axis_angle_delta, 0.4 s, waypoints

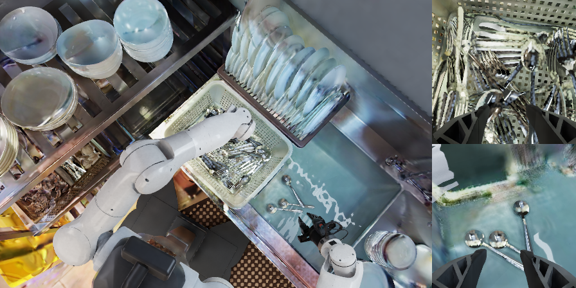R 353 -427 181, 38 45 -81, 77 -64 0, 37. L 485 21 270, 1 23 -97, 99 -13 -2, 38. Camera 233 -88 1367, 19 9 -98, 45 -89 0

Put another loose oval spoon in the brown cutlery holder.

right position: 0.0 0.0 0.0; rotation: 0.06 -0.57 0.82 0.1; gripper: 3.7
left position: 4.0 -3.4 -1.5; rotation: -0.95 -0.28 0.12 3.5; gripper: 3.9
